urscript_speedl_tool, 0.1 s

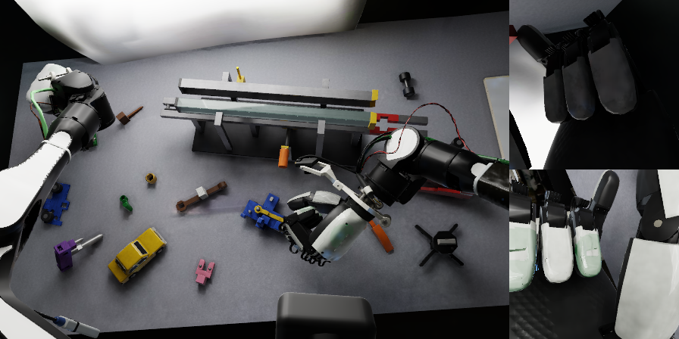R -19 780 143, -32 94 13, 38 0 93, 24, tips 48 98 68, 50 50 73, 23 76 8, 36 74 -7, 49 74 -22. L -433 800 411, 24 77 60, -93 0 37, 12, tips 27 -97 61, 26 -59 64, 13 -81 3, 28 -79 -10, 44 -78 -23. Camera 852, -10 95 29, 99 11 0

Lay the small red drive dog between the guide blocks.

speedl(in_tool([0.000, 0.000, 0.000, 0.00, 0.00, 0.00]), a=5) # right
rq_move(173) # right
set_thumb([0.000, 0.000, 0.000]) # right
set_index([0.000, 0.000, 0.000]) # right
set_middle([0.000, 0.000, 0.000]) # right
set_ring([0.000, 0.000, 0.000]) # right
set_little([0.000, 0.000, 0.000]) # right
speedl(in_tool([0.000, 0.000, 0.000, 0.00, 0.00, 0.00]), a=5) # left
rq_move(255) # left
set_thumb([0.000, 0.000, 0.000]) # left
set_index([0.000, 0.000, 0.000]) # left
set_middle([0.000, 0.000, 0.000]) # left
set_ring([0.000, 0.000, 0.000]) # left
set_little([0.000, 0.000, 0.000]) # left
